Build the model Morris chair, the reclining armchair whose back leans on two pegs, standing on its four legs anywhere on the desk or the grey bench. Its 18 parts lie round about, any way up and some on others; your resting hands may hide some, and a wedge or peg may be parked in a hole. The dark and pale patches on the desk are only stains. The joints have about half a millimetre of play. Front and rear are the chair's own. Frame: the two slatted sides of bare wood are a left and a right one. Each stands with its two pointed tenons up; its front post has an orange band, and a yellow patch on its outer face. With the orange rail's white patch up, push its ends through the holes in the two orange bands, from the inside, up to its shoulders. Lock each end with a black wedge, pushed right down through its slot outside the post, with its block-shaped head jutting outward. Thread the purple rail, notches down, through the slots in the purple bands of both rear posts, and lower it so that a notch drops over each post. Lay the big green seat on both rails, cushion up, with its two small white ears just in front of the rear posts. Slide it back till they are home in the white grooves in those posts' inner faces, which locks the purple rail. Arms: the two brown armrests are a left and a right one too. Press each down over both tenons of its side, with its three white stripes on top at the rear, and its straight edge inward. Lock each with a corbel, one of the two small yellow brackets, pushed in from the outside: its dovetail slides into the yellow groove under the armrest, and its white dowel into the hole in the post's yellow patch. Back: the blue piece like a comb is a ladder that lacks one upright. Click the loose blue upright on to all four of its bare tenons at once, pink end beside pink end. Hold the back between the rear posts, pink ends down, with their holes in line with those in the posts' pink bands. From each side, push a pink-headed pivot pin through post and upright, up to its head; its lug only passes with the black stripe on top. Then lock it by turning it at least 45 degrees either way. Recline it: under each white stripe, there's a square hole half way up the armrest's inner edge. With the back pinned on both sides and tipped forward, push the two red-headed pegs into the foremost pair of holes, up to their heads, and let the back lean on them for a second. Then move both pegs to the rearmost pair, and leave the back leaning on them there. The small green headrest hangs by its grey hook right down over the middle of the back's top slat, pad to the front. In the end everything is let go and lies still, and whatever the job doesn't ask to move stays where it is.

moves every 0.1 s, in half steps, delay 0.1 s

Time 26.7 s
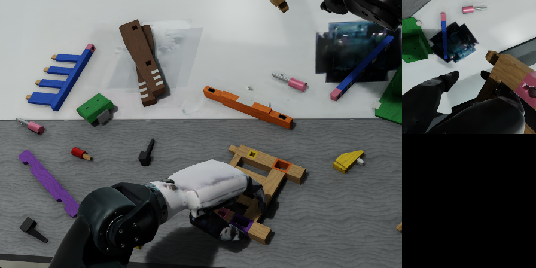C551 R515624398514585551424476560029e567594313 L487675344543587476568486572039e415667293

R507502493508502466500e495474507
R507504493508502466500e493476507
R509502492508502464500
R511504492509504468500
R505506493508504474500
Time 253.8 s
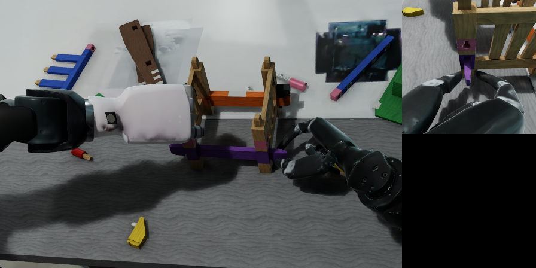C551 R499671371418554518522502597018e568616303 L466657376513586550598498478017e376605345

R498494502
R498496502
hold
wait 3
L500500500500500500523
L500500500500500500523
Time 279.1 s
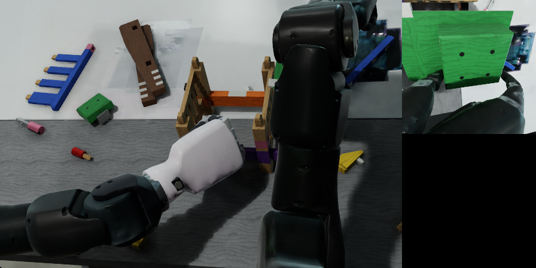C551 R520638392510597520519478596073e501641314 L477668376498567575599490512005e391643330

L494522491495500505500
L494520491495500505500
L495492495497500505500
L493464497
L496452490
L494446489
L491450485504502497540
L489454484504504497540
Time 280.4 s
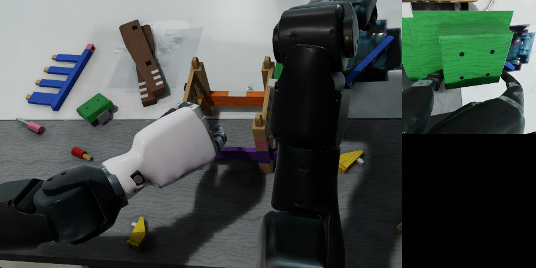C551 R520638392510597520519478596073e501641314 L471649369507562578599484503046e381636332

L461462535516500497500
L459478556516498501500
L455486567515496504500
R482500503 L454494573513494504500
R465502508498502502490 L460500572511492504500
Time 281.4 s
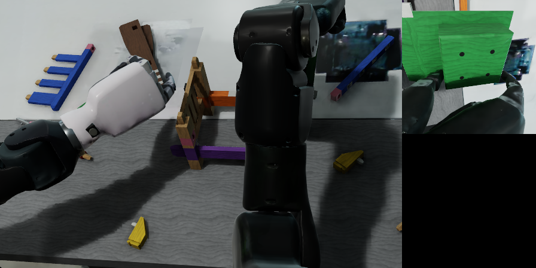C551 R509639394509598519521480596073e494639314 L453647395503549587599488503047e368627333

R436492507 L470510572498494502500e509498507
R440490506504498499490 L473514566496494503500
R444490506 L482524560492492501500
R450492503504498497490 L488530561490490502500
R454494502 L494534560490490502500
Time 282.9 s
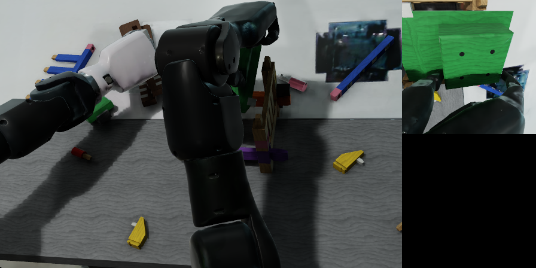C551 R489641395511597521520477595073e484638311 L442670429483567572597497526047e388627341

L506500513496496499500
L507498515496496499500
L506500513
L506498513498498498500
L506496511
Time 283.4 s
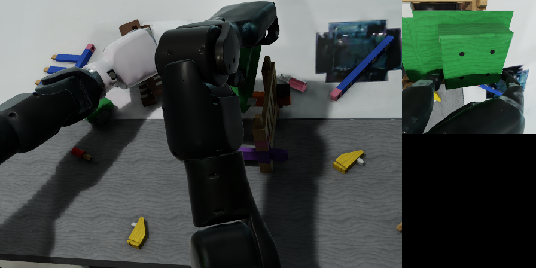C551 R489641395511597521520477595073e484638311 L441673431480569569596499529047e393627342

L509492507
L509490505
L507490503
L505490503
L505490503
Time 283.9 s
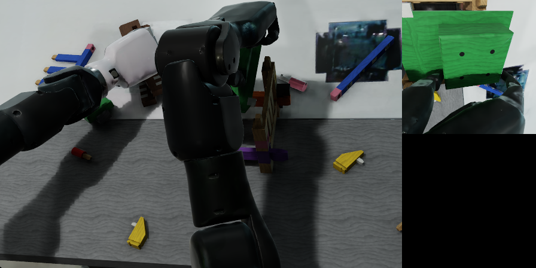C551 R489641395511597521520477595073e484638311 L441673432480570569596499529047e394627343

L504492501
L502494502
L500498500
hold
hold
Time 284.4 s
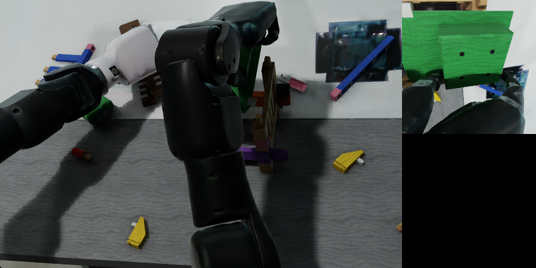C551 R489641395511597521520477595073e484638311 L442672432480570569596498529047e394626343

hold
R500502500
R500506498
R497508496500498502490
R499510496
R500512498
R500514498
R498516498
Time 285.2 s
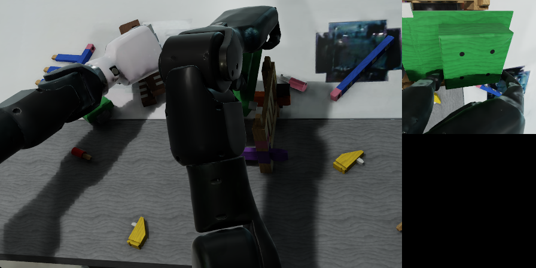C551 R489643395510597522519476595073e484640310 L442672432481570569596498529047e394626343

R498514498
R504510499e512506500
R508506499e516506501
R516506499
R514510500
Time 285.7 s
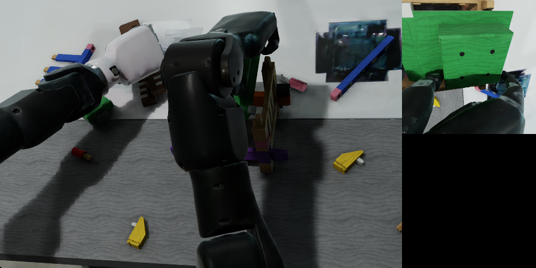C551 R489645395509597522518476595073e485641309 L442672432481570569596498529047e394626343

R506514499
R500516498
R500516498
R500518498
R500518498
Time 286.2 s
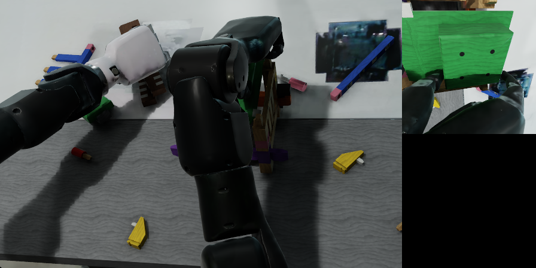C551 R490648395510597523519476595073e486642308 L442672432481570569596498529047e394626343

R499520496
R500514498
R499514496497502494490
R497514496496502490490
R493514497496500489490
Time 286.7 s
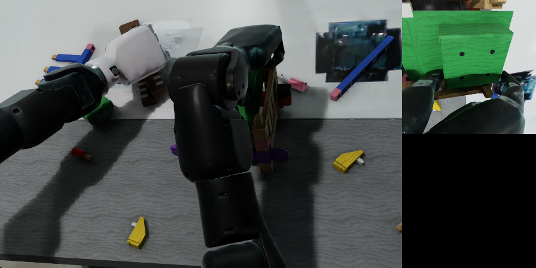C551 R490651394512597521519477595073e486643307 L442672432481570569596498529047e394626343

R493514497498500488490
R495514497498500488490
R493516497496500489490
R493514497498500488490
R493514497498498488490
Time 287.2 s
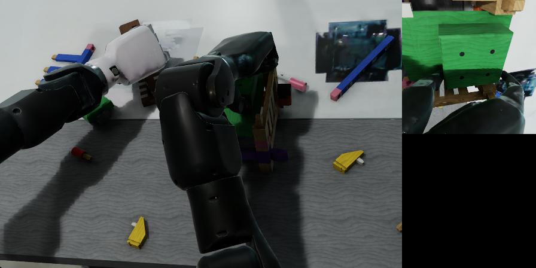C551 R489655394522596519517477596073e485644306 L442672432481570569596498529047e394626343

R493514497498498488490
R494516499497500492490
R494516499
R496512499
R498510498
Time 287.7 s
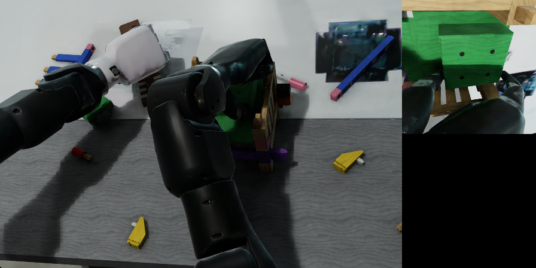C551 R488659394527595517515478596073e485644306 L442672432481570569596498529047e394626343

R498514498
R498512498
R498512498
R498514498
R498510498
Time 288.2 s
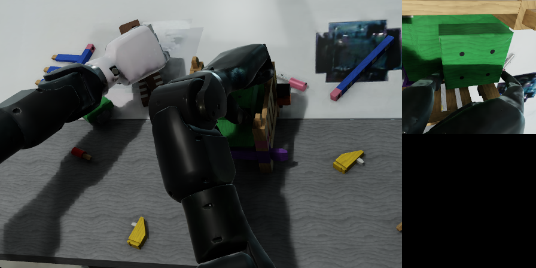C551 R488661394528594518515477596073e485645305 L442672432481570569596498529047e394626343

R498506498
R497506496
R497506496
R497506496
R497506496
R497506496
R498504498
R498504498
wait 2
R504498499498500502490
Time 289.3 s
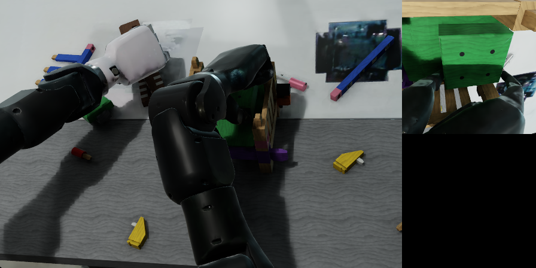C551 R488661394528594519515476596073e484645304 L442672432481570569596498529047e394626343

R508494501496500503490
R509494503
R504494499
R499496494
R497498492
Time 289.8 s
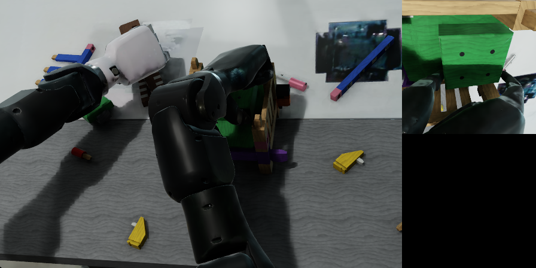C551 R488661393527595517515478596073e484645304 L442672432481570569596498529047e394626343

R500500490
R500500488
R499502484
R497502484
R497502484
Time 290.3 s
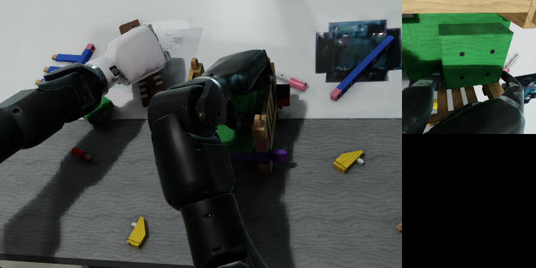C551 R487661391527595518515478596073e484646302 L442672432481570569596498529047e394626343

R499502484
R500502488
R501502494
hold
R504502497
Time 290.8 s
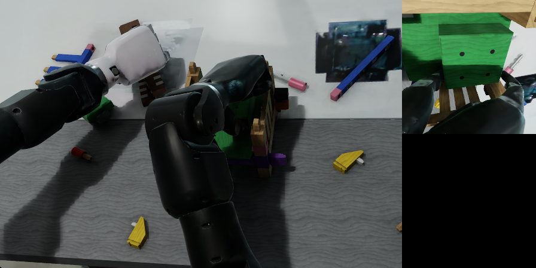C551 R487661388527595518515478596073e484648301 L442672432481570569596498529047e393626342

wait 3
L499490484
L498480466502504500500
L499474449508514497460
L496478440511518496460
L495480434513520496483
L498480431513520494500
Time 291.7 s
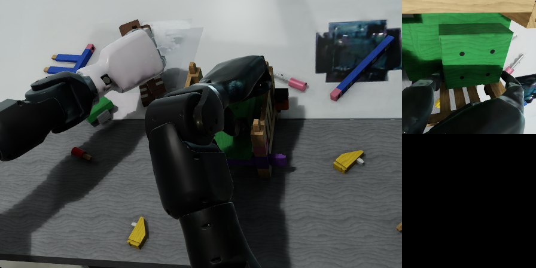C551 R487661388527595518515478596073e484648301 L445664422490566575598493519008e383627339

L499484437511518496500
L501486435511516496500
L502482431513514494500
L501486435511512494500
L501490435511510494500
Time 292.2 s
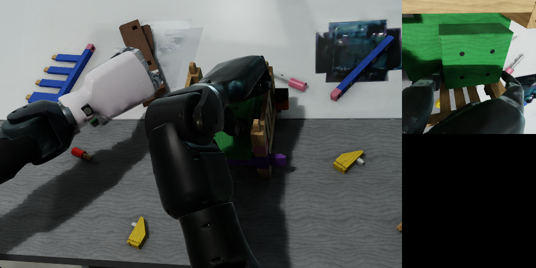C551 R487661388527595518515478596073e484648301 L448657407506556583599485503006e370629332

L505488432513510492500
L507490434511508492500
L509496432511506492500
L512496427512506490500
L511502443507504491500e492544455
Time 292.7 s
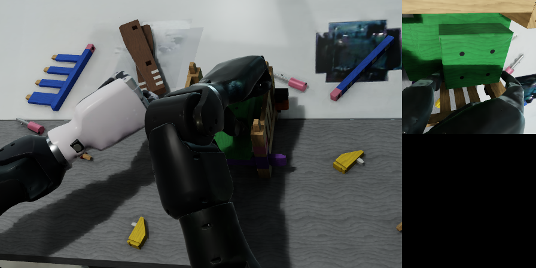C551 R487661388527595518515478596073e484648301 L450652391516544588597478493005e364633325

L513508447503502491500e504554451
L520508442506498487500
L527516434504496485500
L528524438502496486500
L531530442500494490500e537572431
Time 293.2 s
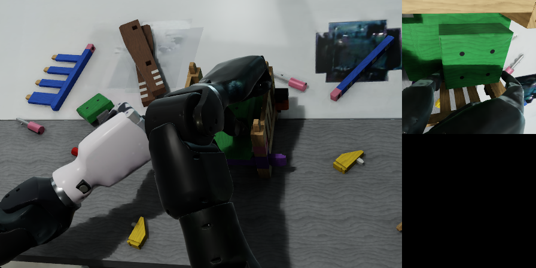C551 R487661388527595518515478596073e484648301 L454651378519536591595470492005e366644315

L531536446498490490500e547578421
L520528464494492491500
L518532473495492497500
L515528481500490500500e537538453
L519530479498492498500e540540449
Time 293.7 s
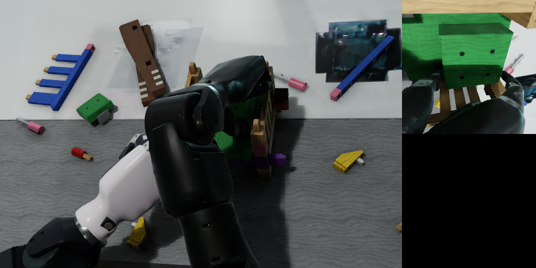C551 R487661388527595518515478596073e484648301 L460657370515533593594465498005e373656303

L519532482494494499500
L517524493496494501500
L514518500
L510512500e523516478
L505506505e519512482
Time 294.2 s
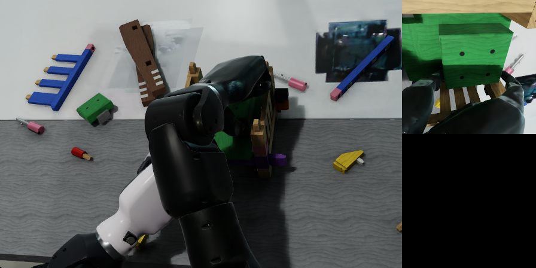C551 R487661388527595518515478596073e484648301 L464662368511535593594465502005e381661297

L504504510
L504502511500498500500
L506500513
L506498509
L503496506
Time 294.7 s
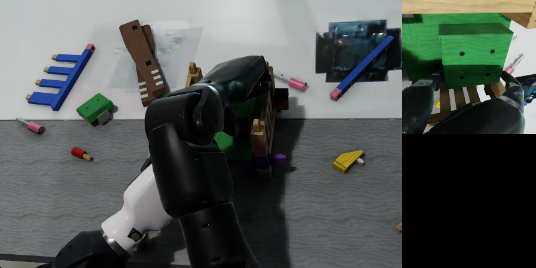C551 R487661388527595518515478596073e484648301 L464663370510536593594465504005e383663296

L502498502e507504495
Le507504493
hold
L502502498
hold
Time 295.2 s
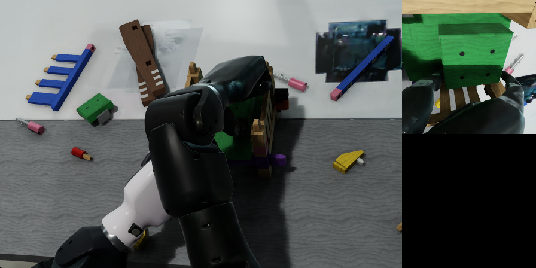C551 R487661388527595518515478596073e484648301 L465662371510535593593464503005e384663296

R500498500 L502502502
R502498502 L503502504
R500498502 L501502508
R498496502500496500490 L500498510
R498496498500500500490 L498498511
R501498496500506502490 L500494510
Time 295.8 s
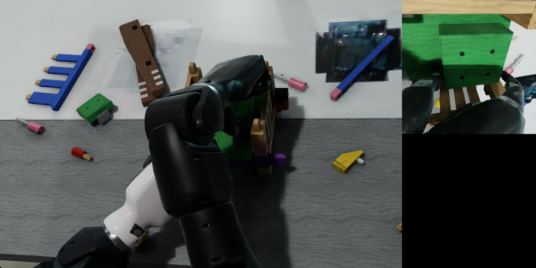C551 R486661388527595518514478597073e484648301 L465663371510536593594465503005e385663296

R499498496500502502490 L500496510e510504496
R498498498500496502490 L500496510e510504496
R501500496500498500490 L499496508
R501500496500504500490 L497496509
R497500494500502500490 L497496509
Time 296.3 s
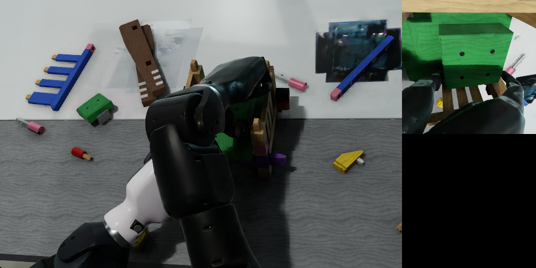C551 R487661387526595517515478597073e484648300 L465663372511536593594465503005e386664296

R495502495500498502490 L497498507
R497502496 L497496507
L497496507
L495496509
L495496509
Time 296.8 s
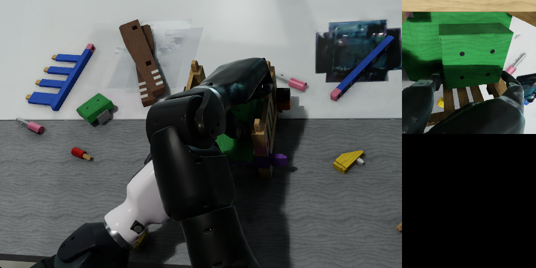C551 R487661387527595518515478596073e484648300 L466663372511536593594465502005e386664296

L495496509
L495496509
L495496509
L495496509
R498500500 L499498504
R500498500500502500490 L502500500
R500498500500502500520
R500498500500500502520
R498498500500500502516
R500498502500500500505
hold
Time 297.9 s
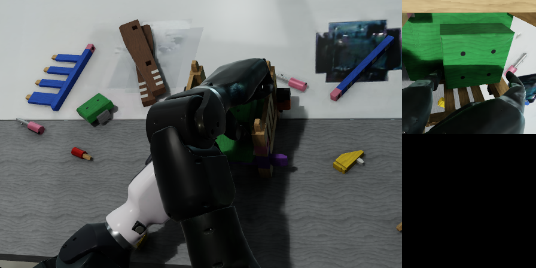C551 R487661387527595517515478596083e484649300 L466663372511536593594465503005e386664295

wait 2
R500488502506498497500 L482494487498500500500
R502476502511496494500 L463488472496500503500
R506470499515496493500 L453482476496498503540
R508468499517496495500 L451486488494498503540
R510468498516496497500 L457482497496498503529
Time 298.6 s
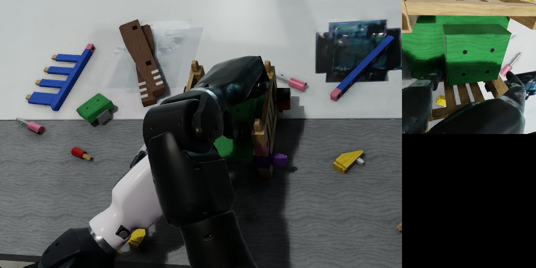C551 R486658386527594522512474596083e484650298 L460660369509537593594466504028e381663293

R510466498516496501500 L460480501496498503515
R512460500517496503460 L458478503494500503507
R514458498517496505460e528512497 L454474506
R516450497521496506477e532512499 L444468514497498505500
R522444498523496506495 L437466521493496507500
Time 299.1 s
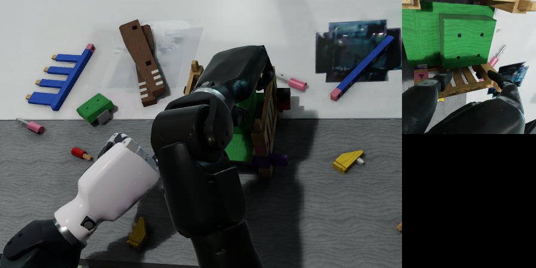C551 R488650385524591535509462592045e487652296 L450655370508541591594468507046e372659294

R516464499515498506500 L458474515497498505500
R514460498515496504500 L465482532497498505500
R513448496521492503500 L466496548489496508500
R518442497523492502500 L461492557491494510500e471456554
R523444494520488501500 L467490567491494510500e476452563
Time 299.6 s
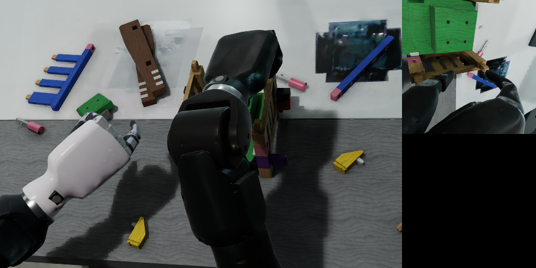C551 R490639384517586548507450587041e493654296 L440652377502549587595473513046e365653299

R525438494522486498500e560508508 L472496572490496510500
R531438493524488496500e564506507 L477496569491496510500
R535456492519484491500 L477496569491496508500
R535472490512480488500 L478498571489496508500e495446564
R537482492510484486500 L479496568491496508500e492442562
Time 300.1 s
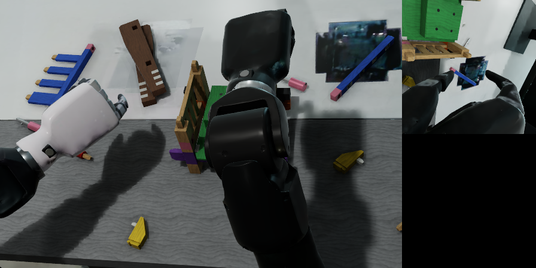C551 R493629382509579561493439579041e505655297 L433654393495558581596482520046e363644312

R541492489506484485500 L484496572493496509500
R538502487501480484500 L488502575490496510500
R541504489501484484500 L495504564489498508500e516454556
R539502491499486484500 L512508561493498505500e528458556
R535502492497482484500 L521516563495498507500
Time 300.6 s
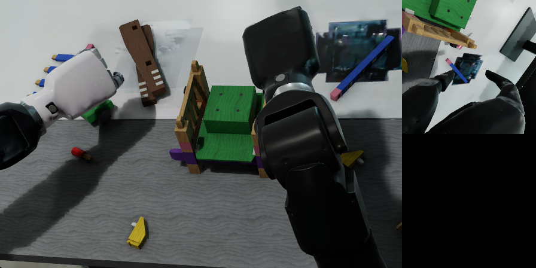C551 R499630379506578562472441576041e521656295 L429658409486565574596491525046e365634325

R534498494497484484500e591474501 L523518561495498505500
R539500493495484485500e602466503 L538522554494500503500
R539500493495480481500 L542528554496498503500e565480548
R540496495495486483500 L540526546496500503500e560480542
R537500494489482486500 L540522544496500503500
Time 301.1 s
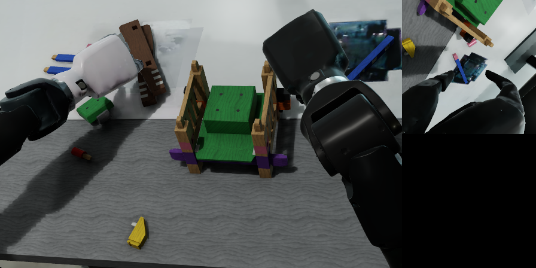C551 R506633376504582557453451574041e541650294 L434666422481568571596497529046e378630335

R537504490485476486500e606432500 L542522546
R551508489480480489500e613420497 L541522540498500500500
R563512489476484490500 L536520532496500503500
R554528495473492497500 L524506520
R540542497472496503500 L514494510
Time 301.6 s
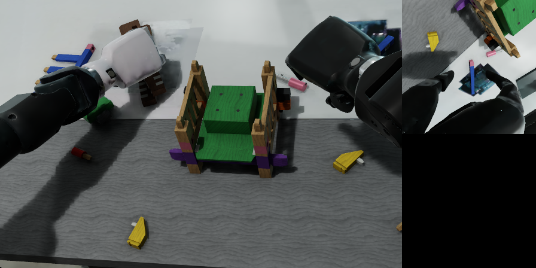C551 R513639372499592539437469571041e559638294 L441673431480571568595499530046e393629341

R528556495471500507500e538462496 L507494503
R519564495469502509500e534466496 L500496502
R524542498480504503500 Le495488505
R517540503481506507500 Le495488505
R502552502476506514500 L498496502
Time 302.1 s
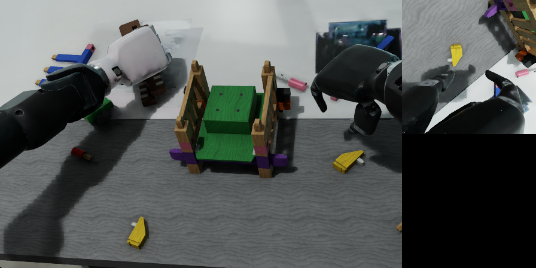C551 R519653370493599514439484577041e565632293 L443673432480571568596499529046e395628342

R500538502483504509500e507488505 L498496502
R496534501487504508500e509486505
R505532503485506509500
R513534504485510509500
R505518505493506505500
